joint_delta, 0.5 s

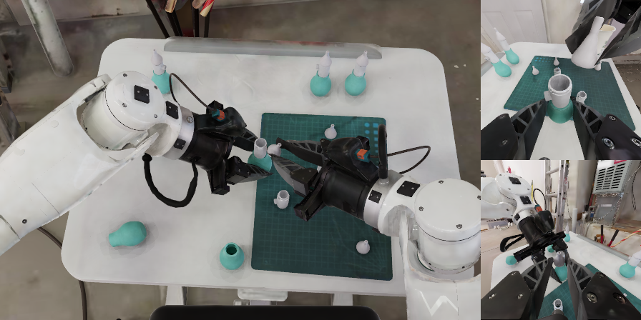R joints -100 -83 92 -121 -9 33 57, 415 -25 146, 57 76 -31, 79 -62 -5, 19. L joints 46 -51 -31 -88 -25 24 -50, 437 0 65, 8 -74 -67, -100 -10 -2, 37. Camera 0 0 855, 49 4 -87, 3 -100 -2

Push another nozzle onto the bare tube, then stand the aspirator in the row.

R548506490549517474521481 L500500500500500500500463
